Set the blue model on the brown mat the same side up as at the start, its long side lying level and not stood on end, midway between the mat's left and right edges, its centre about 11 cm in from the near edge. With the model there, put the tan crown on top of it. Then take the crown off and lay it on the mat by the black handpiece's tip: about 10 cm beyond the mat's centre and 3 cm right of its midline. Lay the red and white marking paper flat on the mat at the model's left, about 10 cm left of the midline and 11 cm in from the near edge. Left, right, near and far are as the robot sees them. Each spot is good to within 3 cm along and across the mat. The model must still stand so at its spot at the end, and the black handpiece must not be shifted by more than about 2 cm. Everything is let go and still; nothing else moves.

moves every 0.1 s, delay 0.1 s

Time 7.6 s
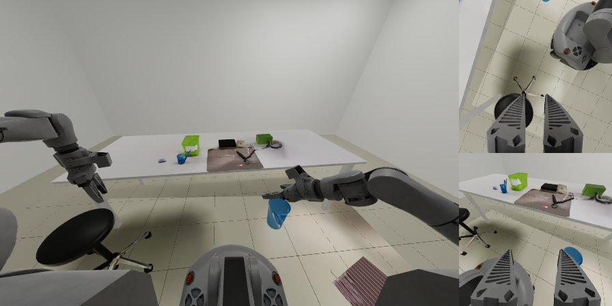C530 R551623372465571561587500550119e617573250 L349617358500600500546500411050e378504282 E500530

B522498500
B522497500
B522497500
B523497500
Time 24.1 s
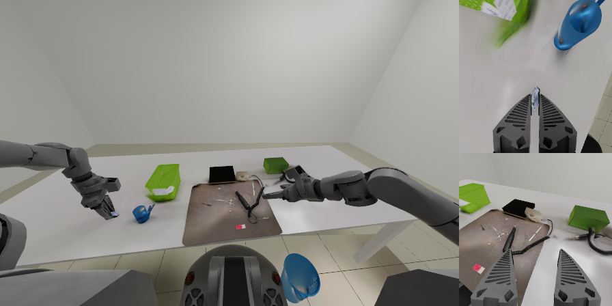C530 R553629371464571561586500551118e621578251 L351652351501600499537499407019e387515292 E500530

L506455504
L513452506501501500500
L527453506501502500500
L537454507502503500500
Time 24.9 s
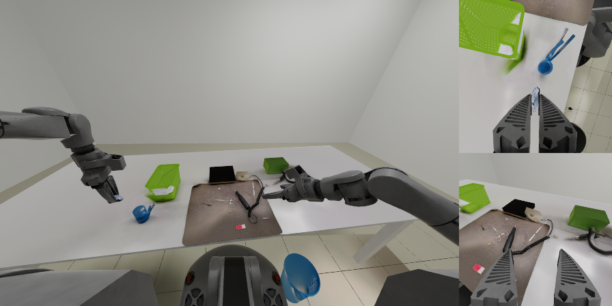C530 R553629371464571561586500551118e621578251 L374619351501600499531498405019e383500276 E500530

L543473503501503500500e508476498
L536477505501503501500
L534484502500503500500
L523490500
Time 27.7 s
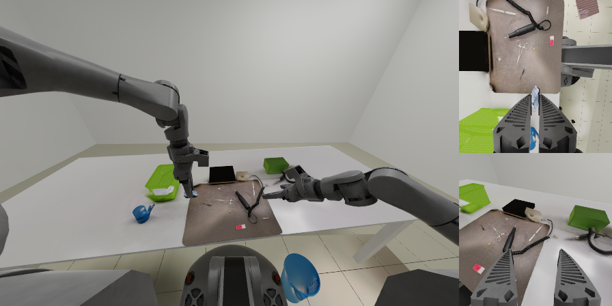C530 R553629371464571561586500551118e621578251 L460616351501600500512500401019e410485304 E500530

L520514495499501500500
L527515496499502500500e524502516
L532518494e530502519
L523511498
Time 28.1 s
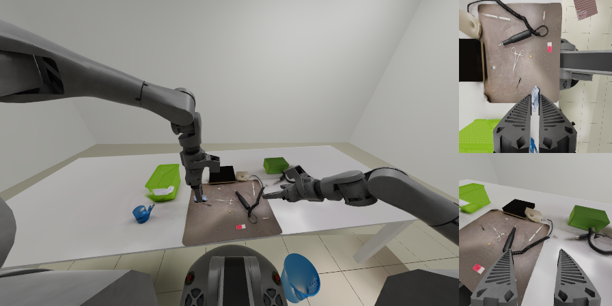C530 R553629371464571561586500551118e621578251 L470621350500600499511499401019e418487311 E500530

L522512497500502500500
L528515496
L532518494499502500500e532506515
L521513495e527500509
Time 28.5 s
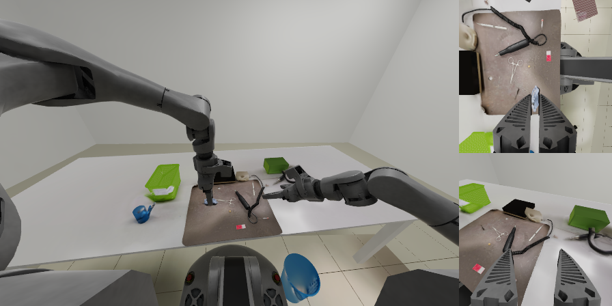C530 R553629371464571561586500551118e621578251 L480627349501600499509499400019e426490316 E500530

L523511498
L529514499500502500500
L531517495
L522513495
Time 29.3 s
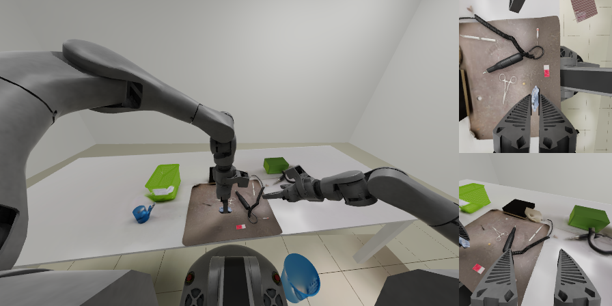C530 R553629371464571561586500551118e621578251 L495637349501600500506500400019e443495322 E500530

L506512498
L505509499
L504508500
L503507500
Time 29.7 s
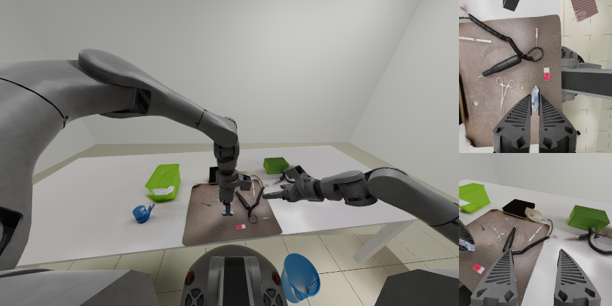C530 R553629371464571561586500551118e621578251 L497641348500600499505499400019e446498323 E500530

L502506500
L502506500
L503506500e508500500
L502505500e508499500
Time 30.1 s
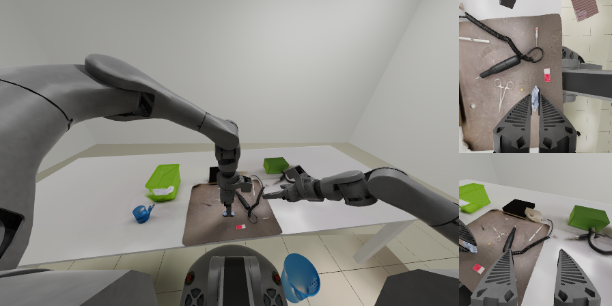C530 R553629371464571561586500551118e621578251 L498644348500600499505499400019e447499324 E500530

L503501500
hold
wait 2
L501507500
L501512501
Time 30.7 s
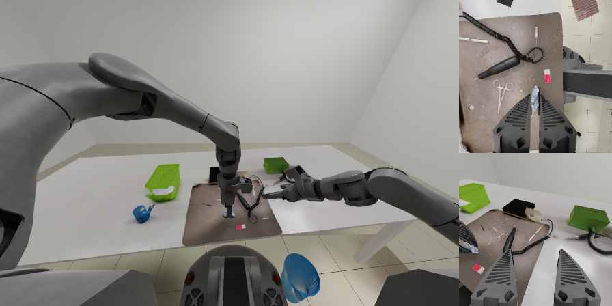C530 R553629371464571561586500551118e621578251 L499644349500600500505500400019e449499324 E500530

L500514500
L500512501
L500509502
L500508501
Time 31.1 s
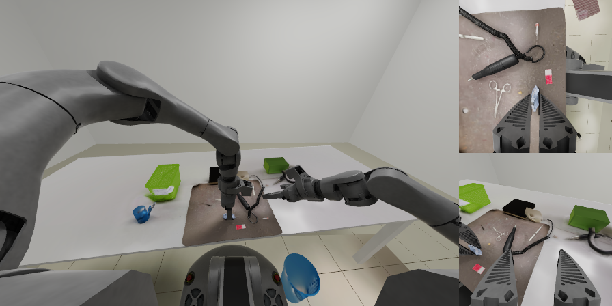C530 R553629371464571561586500551118e621578251 L499649348501600499506499400019e449502325 E500530

L500507501
L500506501
L500506502
L500506502
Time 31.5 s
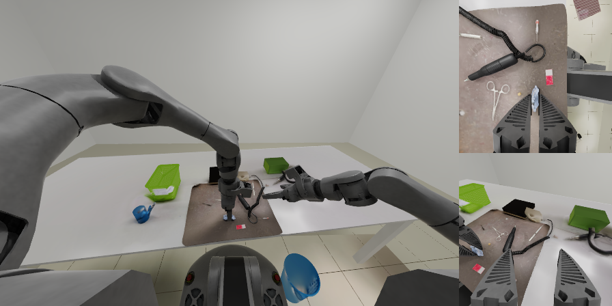C530 R553629371464571561586500551118e621578251 L499651348501600499506499400019e450504325 E500530

L500506501
L500504501
L500502501
L500501502
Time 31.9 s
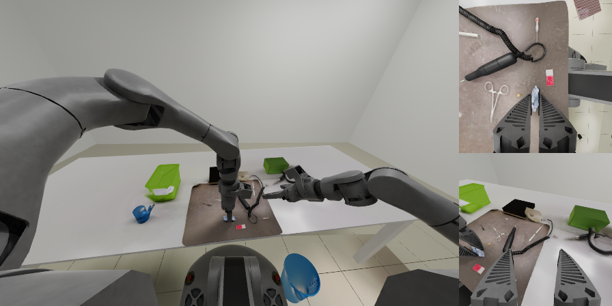C530 R553629371464571561586500551118e621578251 L499652348501600499506499400019e450505325 E500530

hold
hold
hold
L500500500500500500522
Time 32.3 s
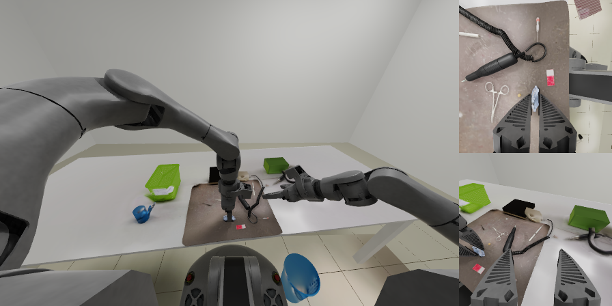C530 R553629371464571561586500551118e621578251 L499653349501600499506499400019e450505325 E500530

L500500500500500500522
L500500500500500500513
hold
hold
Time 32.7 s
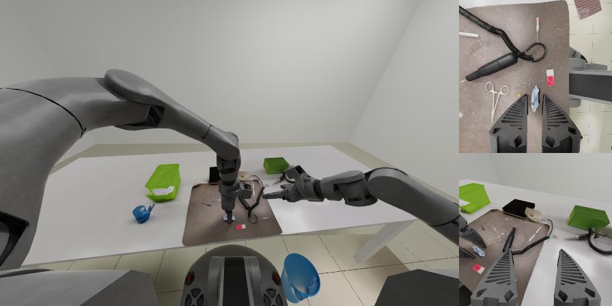C530 R553629371464571561586500551118e621578251 L499653349501600499505499400039e450504325 E500530

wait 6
L500489500
L499478501
L500474509500499500496
L501476517500498500500
L501488520500498500494
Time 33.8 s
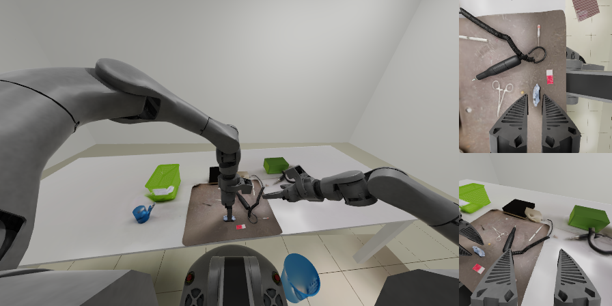C530 R553629371464571561586500551118e621578251 L499645352501600499506499400035e450501324 E500530

L501499515500498500494
L501504509500499500494
L501505506
L501504505
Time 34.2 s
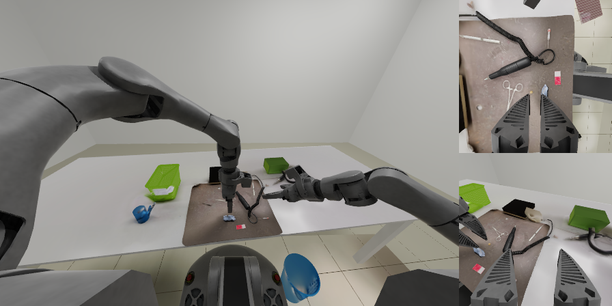C530 R553629371464571561586500551118e621578251 L499645357501600499508499400027e451500324 E500530

L500503504
L500503504500499500500
L501503504
L501504504
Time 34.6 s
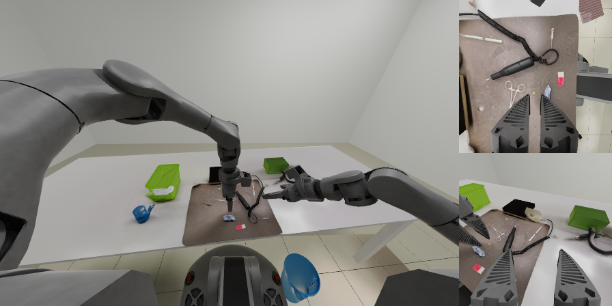C530 R553629371464571561586500551118e621578251 L499646359501600500509499400027e452502324 E500530

L500503502
hold
hold
hold
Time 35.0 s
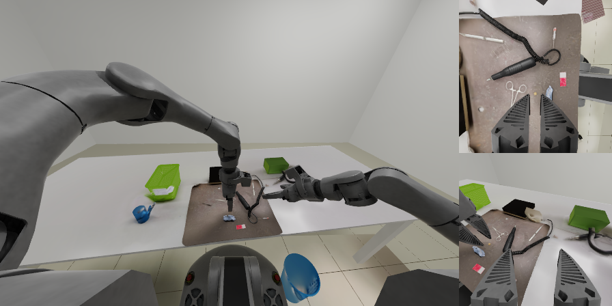C530 R553629371464571561586500551118e621578251 L499646359501600499509499400027e453503325 E500530

hold
L500505500
L500509500
L500510500
L500509500
L500507500
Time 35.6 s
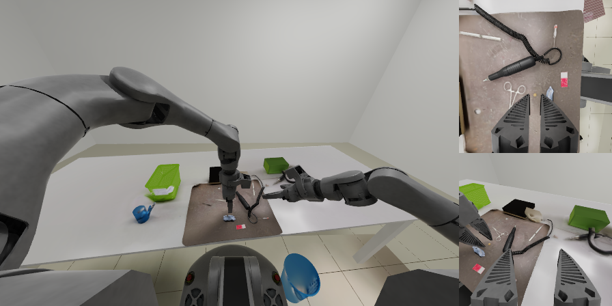C530 R553629371464571561586500551118e621578251 L499650359501600499509499400027e453505325 E500530

L500505500
L500505501
L500505501
L500506501
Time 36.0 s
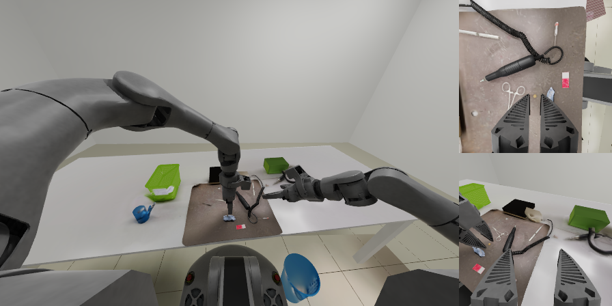C530 R553629371464571561586500551118e621578251 L499652359501600499509499400027e454506326 E500530

L500504501
L500502500
hold
hold
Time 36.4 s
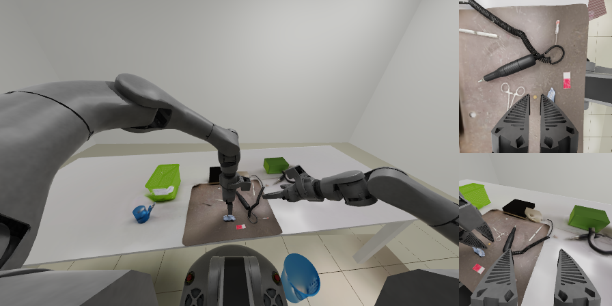C530 R553629371464571561586500551118e621578251 L499653359501600499509499400027e454507326 E500530

hold
L500500500500500501495
L500500500500499501495
L499500500500499500495
L500500499500500500495
L501500498500500500495
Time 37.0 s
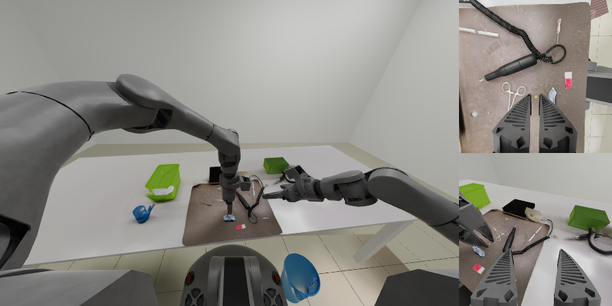C530 R553629371464571561586500551118e621578251 L499653359500600500509500400018e454507326 E500530

L501500499500500500495
L501500499500500500495
L500500500500500500495
L500500500500500500495
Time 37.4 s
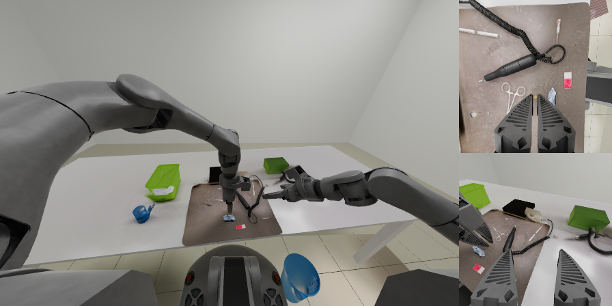C530 R553629371464571561586500551118e621578251 L499653359500600500509500400009e454507326 E500530

hold
hold
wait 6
L500488500500500500495
L500477500500500500495
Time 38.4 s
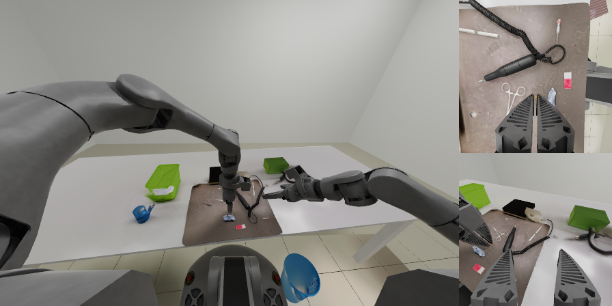C530 R553629371464571561586500551118e621578251 L499652359500600500509500400007e454505325 E500530

L499473494500500500495
L498476486500501500508
L497488485
L497498488
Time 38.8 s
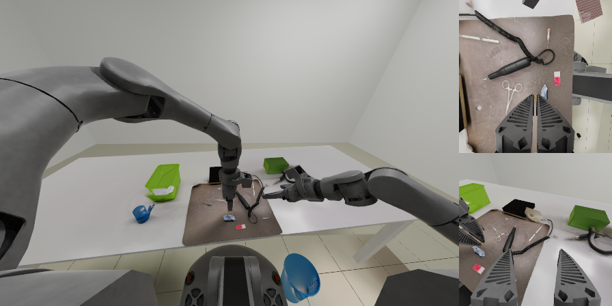C530 R553629371464571561586500551118e621578251 L499644354500600499508499400007e451500324 E500530

L497502490
L498502491500501500500
L499502493
L499501494
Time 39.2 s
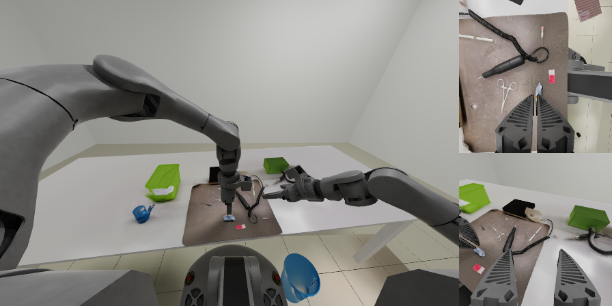C530 R553629371464571561586500551118e621578251 L498644351500600500507500400007e449499324 E500530

L499501497
L500502499
L500504500
L500506500
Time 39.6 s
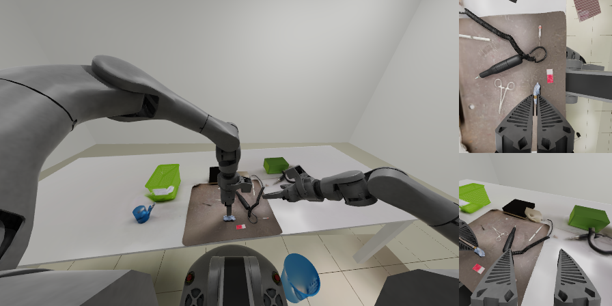C530 R553629371464571561586500551118e621578251 L498645349500600499507499400007e449500324 E500530

L500505501
L500503501
L500502502
L500501502
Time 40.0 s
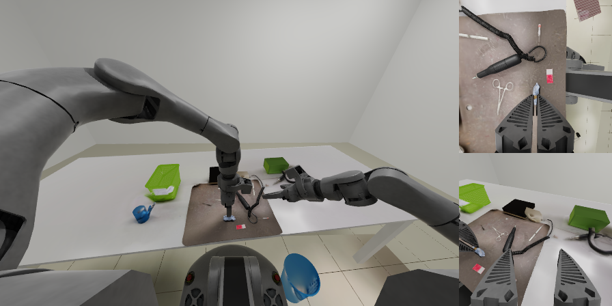C530 R553629371464571561586500551118e621578251 L498646349500600499507499400007e449501324 E500530

L500501502
L500501502
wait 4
L500501502
hold
hold
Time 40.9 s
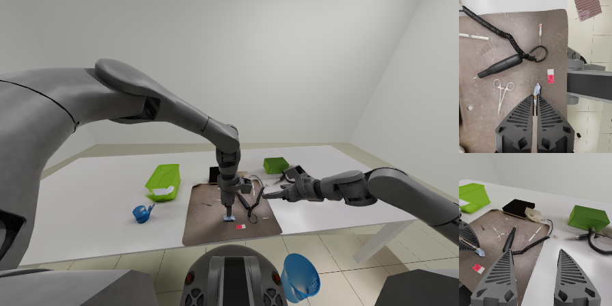C530 R553629371464571561586500551118e621578251 L498647350500600500507500400007e449501324 E500530

hold
hold
L500500500500501500521
L500500500500501500521
L500500500500500500513
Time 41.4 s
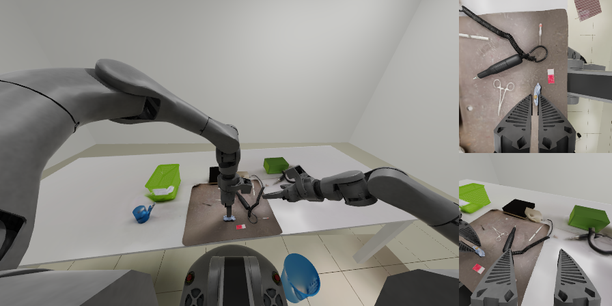C530 R553629371464571561586500551118e621578251 L498647350500600499507499400025e449501324 E500530

hold
hold
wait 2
L500490500
L500480500
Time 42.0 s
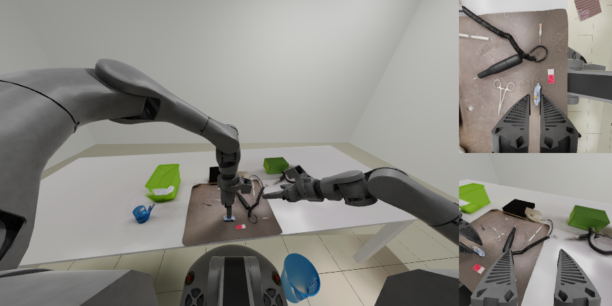C530 R553629371464571561586500551118e621578251 L498646350500600500506500400026e449500324 E500530

L500484499
L499493500
L499498499
hold
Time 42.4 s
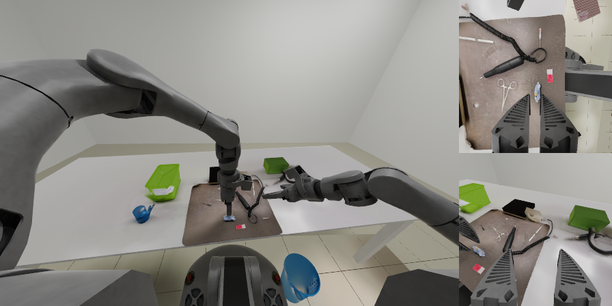C530 R553629371464571561586500551118e621578251 L498642350500600500507500400026e449498323 E500530

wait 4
L501504499
L501508499
L500509500
L500506501
L501506502
L501507502
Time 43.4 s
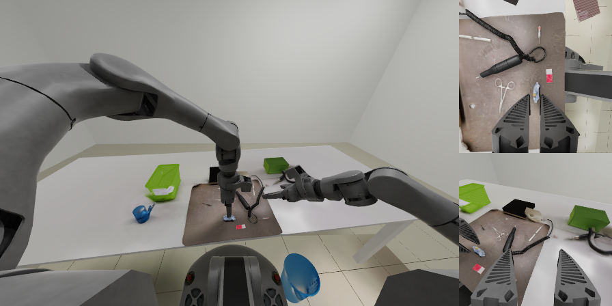C530 R553629371464571561586500551118e621578251 L498644349500600499507499400026e449499324 E500530

L500507502
L500507502
L500507503
L500505503
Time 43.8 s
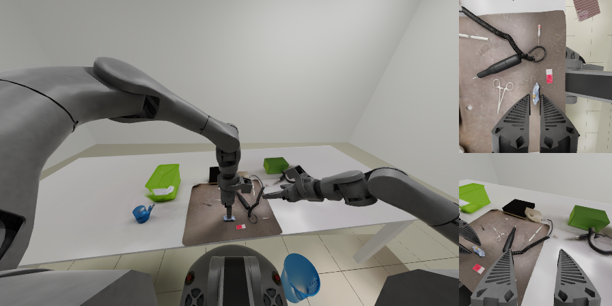C530 R553629371464571561586500551118e621578251 L498646349500600499507499400026e449500324 E500530

L500503504
L500502504
L500501503
L500501503
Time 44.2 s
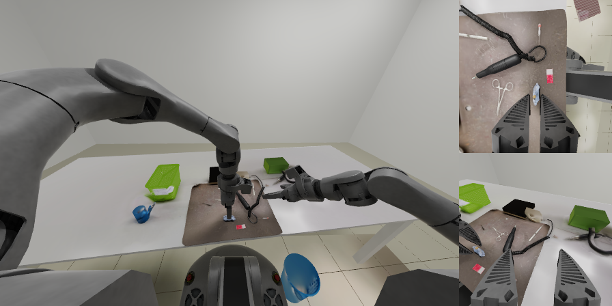C530 R553629371464571561586500551118e621578251 L498647349500600499507499400026e449501324 E500530

L500502503
L500501502
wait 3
L500500501500500500495
L500500501500500500495
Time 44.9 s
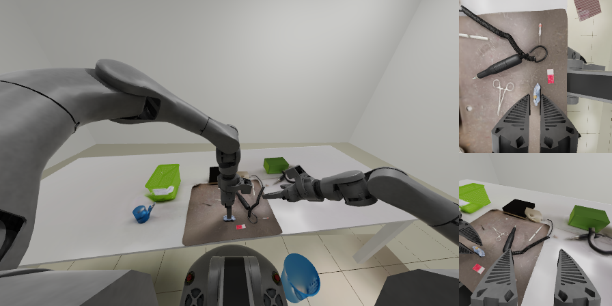C530 R553629371464571561586500551118e621578251 L498647350500600500507500400025e449501324 E500530

L500500500500500500495
L500500499500500500495
L500500499500500500495
L500500499500500500495
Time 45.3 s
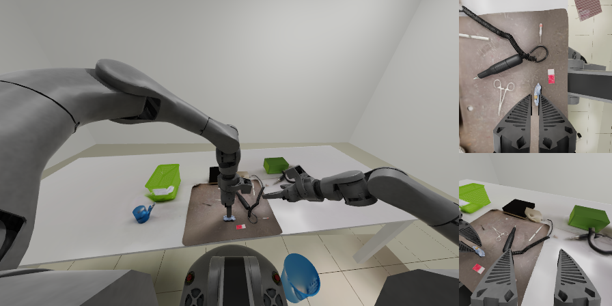C530 R553629371464571561586500551118e621578251 L498647350500600500507500400016e449501324 E500530

L500500499500500500495
L500500499500500500495
L500500499499500500495
hold
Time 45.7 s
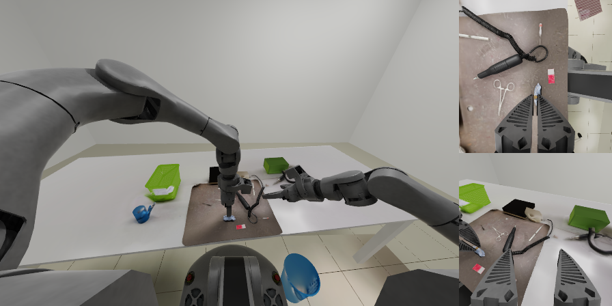C530 R553629371464571561586500551118e621578251 L498647349500600499506499400007e449501324 E500530

hold
hold
hold
hold
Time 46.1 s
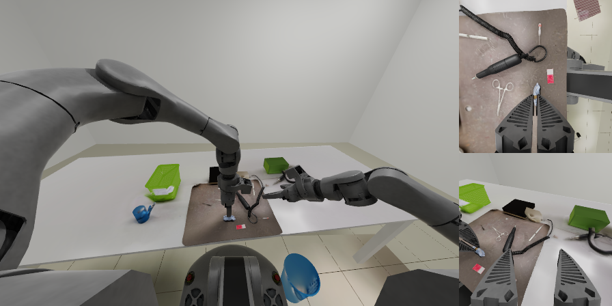C530 R553629371464571561586500551118e621578251 L498647350500600499507499400007e449501324 E500530

hold
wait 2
L501491509501499498495
L501482518501497497495
L501485529501496496495
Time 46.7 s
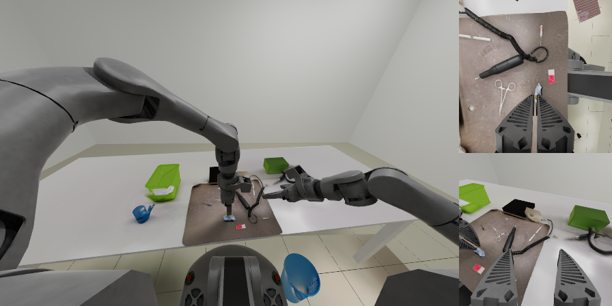C530 R553629371464571561586500551118e621578251 L498644353502600499508499400007e448500324 E500530

L503493537502495495508
L501499534501495495500
L501501532501495494500e490512504
L502500535501494494500e490514504
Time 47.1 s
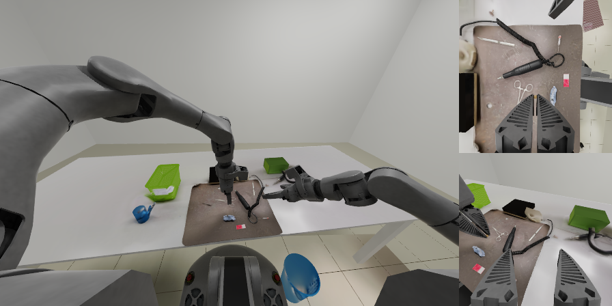C530 R553629371464571561586500551118e621578251 L499642367509600502514501401007e446501324 E500530

L502500531500494494500
L502501532500495494500
L503500535501495494500
L501501532501495495500
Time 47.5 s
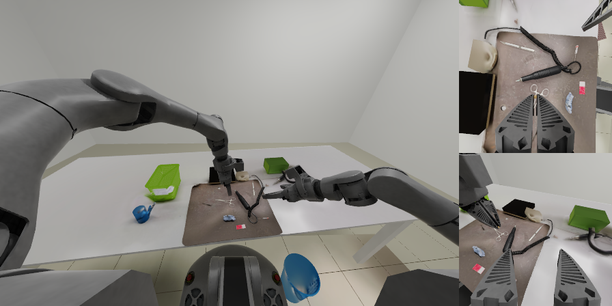C530 R553629371464571561586500551118e621578251 L500641381517598504522500402007e445506326 E500530

L502503531501495495500
L502504532501495495500
L502504529501495495500
L502503517500497497500
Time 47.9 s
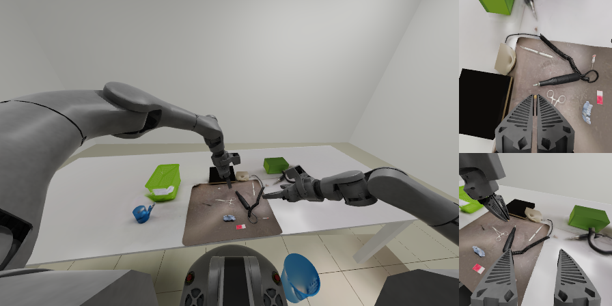C530 R553629371464571561586500551118e621578251 L500642394523597507528500404007e447511327 E500530

L502510507
L503515503e500515503
L502516501e499515502
L499515498
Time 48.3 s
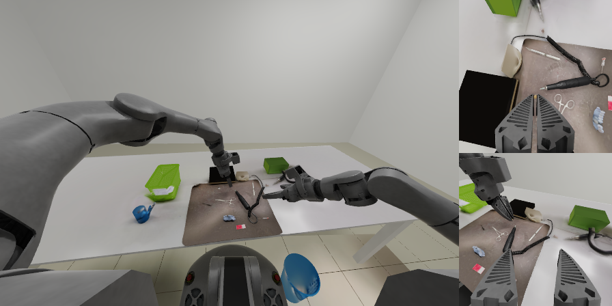C530 R553629371464571561586500551118e621578251 L501646397524597508529500404007e448516328 E500530

L499512499500499499500
L501509500
L501507500
L502505501
